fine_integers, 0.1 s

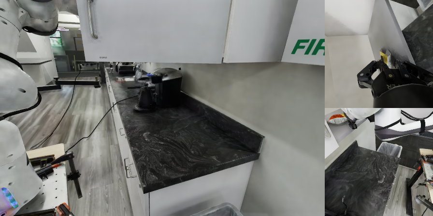R 794 74 709, 65 -62 -45, -27 37 -89, 35. Camera 181 -557 707, 51 78 -36, 84 -54 2
79380,7398,70949,-8385,21920,-13064,3503

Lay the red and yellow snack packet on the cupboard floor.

79845,7784,70745,-8343,21908,-13106,2375
